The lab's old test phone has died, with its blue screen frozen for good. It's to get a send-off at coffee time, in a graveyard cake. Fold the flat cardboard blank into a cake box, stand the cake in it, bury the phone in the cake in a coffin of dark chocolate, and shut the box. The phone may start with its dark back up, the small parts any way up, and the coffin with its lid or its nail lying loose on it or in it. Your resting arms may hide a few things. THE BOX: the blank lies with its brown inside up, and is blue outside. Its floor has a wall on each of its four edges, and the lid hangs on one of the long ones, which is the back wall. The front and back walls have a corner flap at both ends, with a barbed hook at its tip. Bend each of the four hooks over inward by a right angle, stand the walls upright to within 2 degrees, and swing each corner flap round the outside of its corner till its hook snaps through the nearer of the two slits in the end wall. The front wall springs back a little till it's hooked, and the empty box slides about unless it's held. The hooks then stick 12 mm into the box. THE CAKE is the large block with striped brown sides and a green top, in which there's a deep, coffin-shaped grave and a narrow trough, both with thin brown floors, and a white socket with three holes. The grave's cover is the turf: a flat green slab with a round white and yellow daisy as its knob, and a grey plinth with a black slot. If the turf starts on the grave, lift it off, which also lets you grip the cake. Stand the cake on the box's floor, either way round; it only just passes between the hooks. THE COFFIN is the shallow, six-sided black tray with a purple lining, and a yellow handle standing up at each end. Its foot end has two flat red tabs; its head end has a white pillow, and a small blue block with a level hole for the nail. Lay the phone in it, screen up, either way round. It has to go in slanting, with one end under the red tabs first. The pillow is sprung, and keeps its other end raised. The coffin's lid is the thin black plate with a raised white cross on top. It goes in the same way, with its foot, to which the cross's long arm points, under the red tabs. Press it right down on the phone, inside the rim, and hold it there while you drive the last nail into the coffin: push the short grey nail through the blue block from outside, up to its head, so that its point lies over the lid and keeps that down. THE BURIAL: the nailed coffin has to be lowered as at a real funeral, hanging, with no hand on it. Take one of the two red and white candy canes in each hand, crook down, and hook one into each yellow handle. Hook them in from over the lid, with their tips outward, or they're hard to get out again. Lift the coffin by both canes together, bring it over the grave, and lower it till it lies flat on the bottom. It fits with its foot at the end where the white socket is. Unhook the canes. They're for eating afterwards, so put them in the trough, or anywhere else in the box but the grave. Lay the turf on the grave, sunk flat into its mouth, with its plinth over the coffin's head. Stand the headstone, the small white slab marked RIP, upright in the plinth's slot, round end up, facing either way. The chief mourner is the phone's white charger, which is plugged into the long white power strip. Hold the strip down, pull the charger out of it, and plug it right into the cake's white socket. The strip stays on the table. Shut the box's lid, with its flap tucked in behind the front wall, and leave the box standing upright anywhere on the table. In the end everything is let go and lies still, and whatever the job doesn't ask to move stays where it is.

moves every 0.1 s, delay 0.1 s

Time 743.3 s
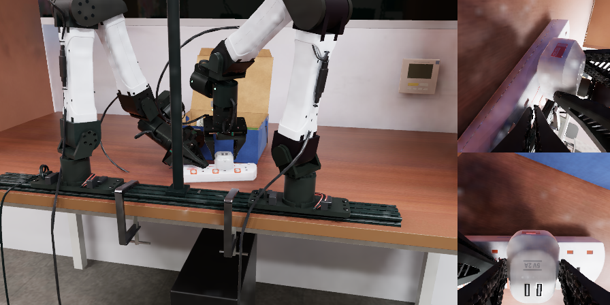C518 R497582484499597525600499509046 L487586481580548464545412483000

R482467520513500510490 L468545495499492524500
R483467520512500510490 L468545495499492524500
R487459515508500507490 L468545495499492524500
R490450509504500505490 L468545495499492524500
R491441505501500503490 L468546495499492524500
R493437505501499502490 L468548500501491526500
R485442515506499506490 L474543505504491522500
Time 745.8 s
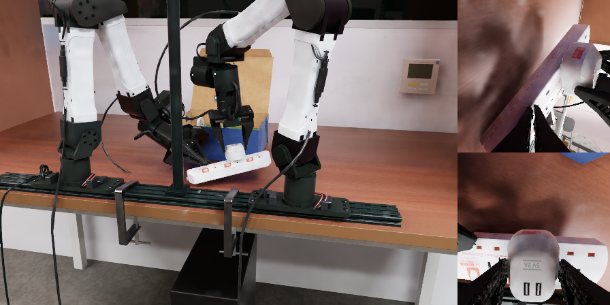C518 R503574478513599510598486511046 L488584479581542460539409483000

R472462523512500515490 L495514507504496507500
R473464522512501515490 L495516508504495508500
R474466520511501514490 L495518508505495508500
R474467520510501514490 L495518508504495509500
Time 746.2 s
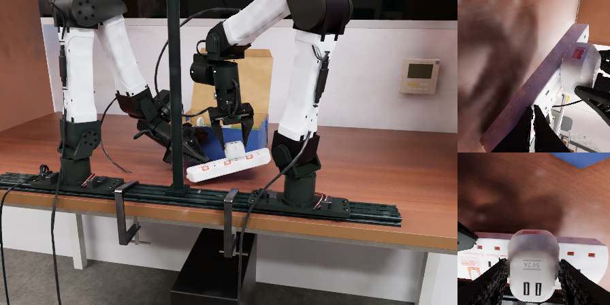C518 R503573479512599512598486512046 L488582479582540460537408484000

R474468520510501514490 L494519507504495509500
R474469519510501514490 L494519507504495509500
R474469519510501514490 L494519506504495510500
R474469519510501514490 L494519506504495510500
R474469519510501514490 L494519507504495510500
R474469519510501514490 L494520507504495510500
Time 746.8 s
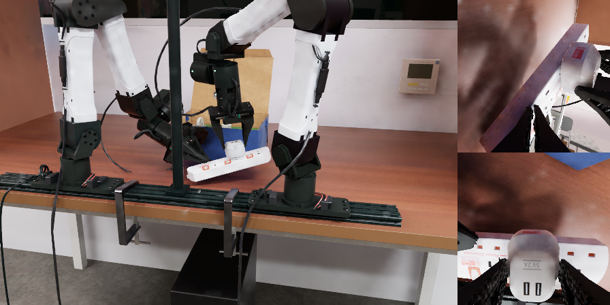C518 R503572479512598512598486512046 L488582480583540460536408483000

R475471519509501514490 L494520506504495510500
R475471519509502514490 L494521506504495510500
R475472518509501514490 L494521506504495510500
R474472518509501513490 L494521506503495510500
R475472518509501513490 L494521506503495510500
R475472518509502513490 L494521505504495510500
R475472518508502513490 L494522505504495511500
R475472518508502513490 L494522505504495511500
R475473518508502514490 L494522505503495511500
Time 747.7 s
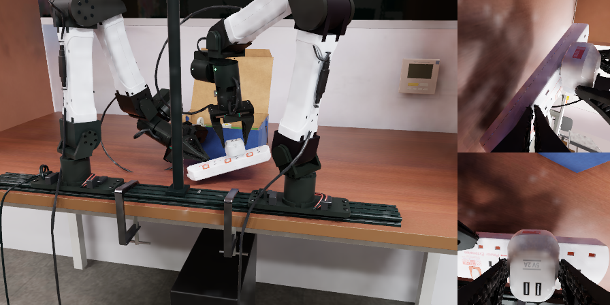C518 R503571479512598513598486512046 L488581480583539460535408483000

R475473518508502514490 L494522505503495511500
R475474518508502513490 L494522505503495511500
R474474517508501513490 L494522505503495511500
R474473517508501513490 L494523505503495511500
R475474518508502514490 L494522505503495511500
R475474518508502514490 L494523505503495511500
R475474517508501513490 L494523505503495511500
R500500500500500500490 L500500500500500500500
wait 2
L499503501
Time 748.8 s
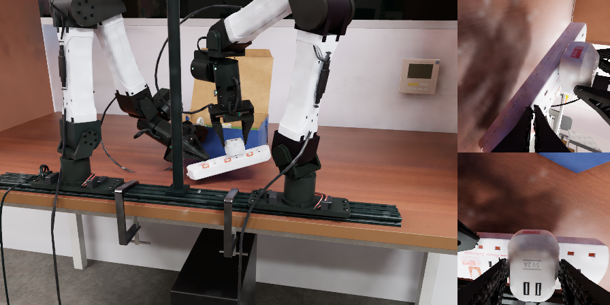C518 R503571479511598513598487512046 L488581480583538459534407483000

L499504501
L499504502
L499504502
L493497500
L487489499
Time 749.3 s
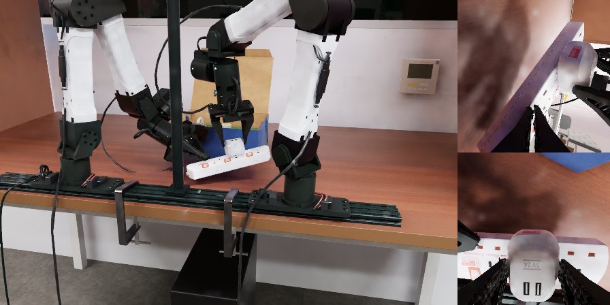C518 R502571479511599513598488512046 L488580479583537459534407484000

R500504501502501501490 L480483500500497504500
R503510500503501500490 L478480503500495505500
R507516498502502499490 L479482509498492507500
R513524492500502497490 L481486513496490510500
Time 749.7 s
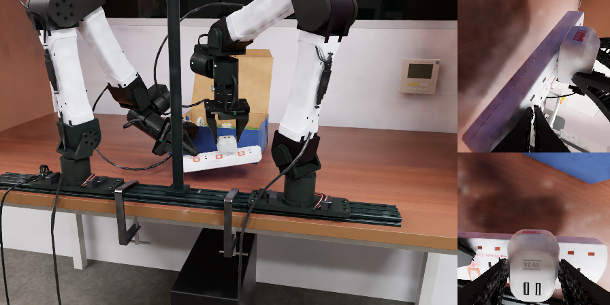C518 R497570483499598520599499512046 L479576477581542460544410495000

R518531486497502495490 L481487516495488512500
R520535483496502493490 L481486518496487513500
R519537483495502493490 L483482520496486512500
R518538483495503493490 L483481521496486512500
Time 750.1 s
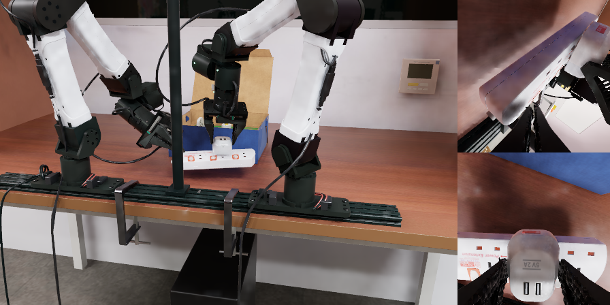C518 R495573484493596526599505509046 L471575478576553463561422513000

R511534485494505492490 L482482520494485512500
R506530486493508491490 L481483520493485513500
R499527488493510490490 L482484520493485513500
R497526492493512489490 L483486521493485514500
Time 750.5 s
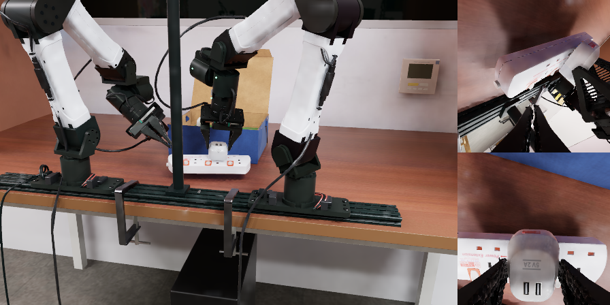C518 R492576483491596526600508505046 L465573481572561467569435530000

R493519499495513490490 L485490522492485514500
R494516502497514490490 L485494522491485515500
R495517502497514489490 L486498522490484516500
R497519500496514488490 L486500521489484516500
